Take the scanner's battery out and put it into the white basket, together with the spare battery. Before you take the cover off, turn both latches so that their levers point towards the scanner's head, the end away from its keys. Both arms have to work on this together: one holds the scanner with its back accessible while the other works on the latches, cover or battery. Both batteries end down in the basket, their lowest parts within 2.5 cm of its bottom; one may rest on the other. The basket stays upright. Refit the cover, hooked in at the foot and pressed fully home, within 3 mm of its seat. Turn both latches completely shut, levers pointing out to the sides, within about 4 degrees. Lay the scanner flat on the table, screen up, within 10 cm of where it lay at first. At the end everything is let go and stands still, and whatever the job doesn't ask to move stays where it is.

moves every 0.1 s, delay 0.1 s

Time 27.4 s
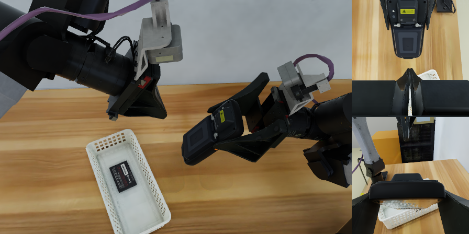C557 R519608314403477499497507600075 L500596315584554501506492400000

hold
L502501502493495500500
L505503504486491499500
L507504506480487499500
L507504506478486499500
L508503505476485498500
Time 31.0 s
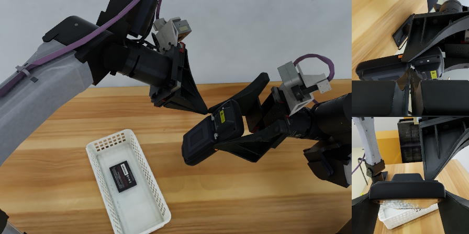C557 R519608314403477499497507600075 L517607325585553502552417483000

hold
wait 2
L502501498
L504502496500499498500
L506502494
L503500494500499498500
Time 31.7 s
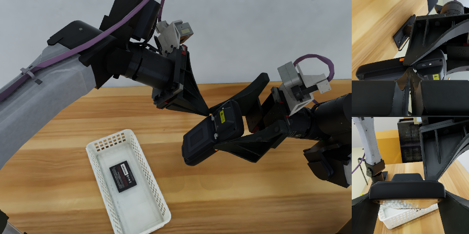C557 R519608314403477499497507600075 L518609325585552502552416483000

R500498501 L505499495
R500498501 L508501495
R500498501 L509501495
R500498500 L508501494
R499498499 L507501493
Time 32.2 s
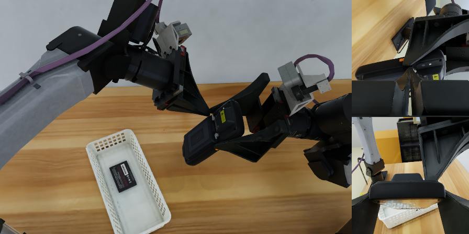C557 R520609314403477499498507600075 L518609326586551504551415483000

R499498498 L507501493
R499498498 L507501492
R499498498 L507502493
R499498498 L507501493
R499497498 L507501493
R499497498 L507501493
R499497498 L507501492
R499497498 L507501493
R499497499 L507501493
R499497499 L507501493
R499497499 L507501493
R499498498 L508500493507506500500
R499497498 L508499493514510501500
R499497499 L509497493520513501500
R499496499 L509495494525515501500
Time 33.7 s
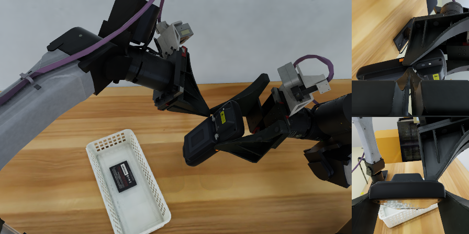C557 R520609314402478499497508600075 L519609325586551504550417477000

R499495500 L509494494527516501500
R499495501 L506495498528516501500
R499495502 L506495499528516501500
R499495502 L506495499528516501500
R499495502 L506495498528516501500
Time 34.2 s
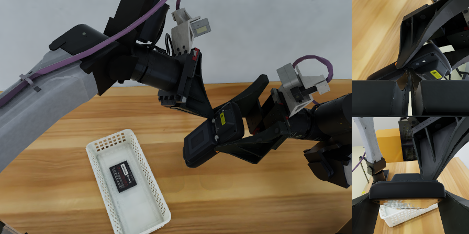C557 R520609313402478498496507600075 L520608324586550503544428446000

R499495501 L505495498528516501500
R499496501 L505495497528516501500
R499496500 L505496496528516502500
R499496500 L505496495528516502500
R499496500 L505496495528516502500
